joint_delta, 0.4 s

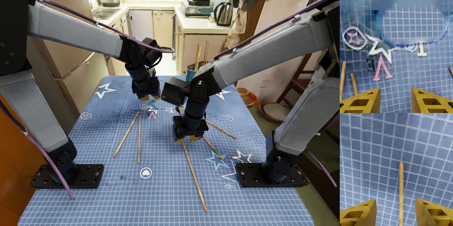R joints 66 90 51 -43 0 55, 116 -53 51, 6 14 -99, 19 -97 -12, 35. L joints -42 93 64 -37 -5 -40, 288 72 110, 36 -21 -91, -5 -98 20, 27. Camera -237 4 478, 76 -1 -66, -1 -100 0

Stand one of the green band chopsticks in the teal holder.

R500500500500500500501 L530488432391545451501
